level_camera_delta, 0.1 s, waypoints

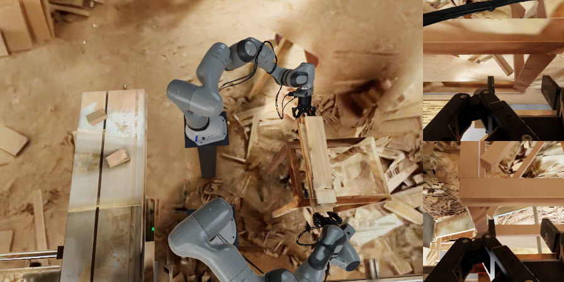R 547 1480 675, 5 66 -75, 100 0 7, 56. L 582 1483 166, -5 66 75, -100 -1 -6, 56. Camera 1355, 0 94 35, 100 0 0

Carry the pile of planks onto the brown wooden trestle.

R501528495497500500499 L497527511503499500499
